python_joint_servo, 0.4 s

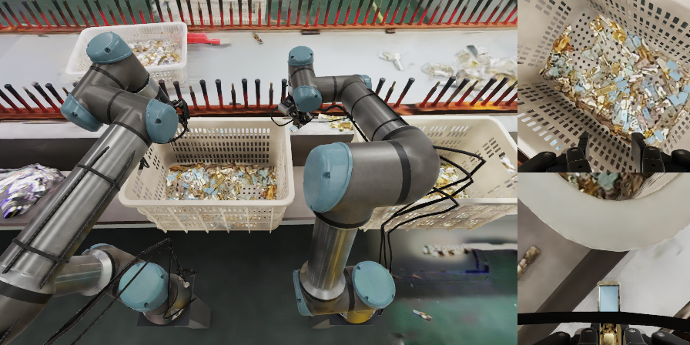R joints 94 -75 92 -112 -96 50, 598 -158 203, 8 -9 -99, 72 69 -1, 19. L joints 67 -110 105 -97 -98 -57, 403 238 371, 14 -21 -97, -53 81 -25, 45. Camera -152 -1 977, 56 0 -83, -1 -100 0
right.servo_j([1.640, -1.300, 1.610, -1.956, -1.668, 0.873])
right.gripper.move(0.019)
left.servo_j([1.171, -1.923, 1.830, -1.691, -1.709, -0.995])
left.gripper.move(0.045)

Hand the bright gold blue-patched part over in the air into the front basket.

right.servo_j([1.624, -1.324, 1.600, -1.920, -1.635, 0.734])
right.gripper.move(0.000)
